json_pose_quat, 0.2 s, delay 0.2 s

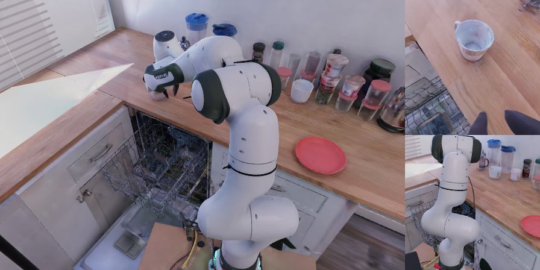R 595 380 122, 29 10 -95, 59 -81 9, 30. Camera -370 47 871, 69 13 -71, 19 -98 0
{"arm": {"position": [0.595, 0.380, 0.122], "rotation": [0.001, -0.938, -0.312, -0.154], "gripper": 0.030}}

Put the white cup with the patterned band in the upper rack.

{"arm": {"position": [0.630, 0.437, 0.122], "rotation": [-0.010, -0.920, -0.351, -0.171], "gripper": 0.029}}
